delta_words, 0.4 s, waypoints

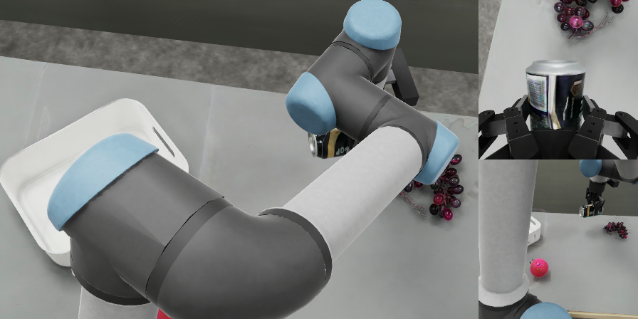R 181 1088 651, 0 100 0, 19 0 -98, 61. Camera 1230, 0 87 48, 100 0 0

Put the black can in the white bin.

R left 157 up 5 away 22 tipaway 0 close 40
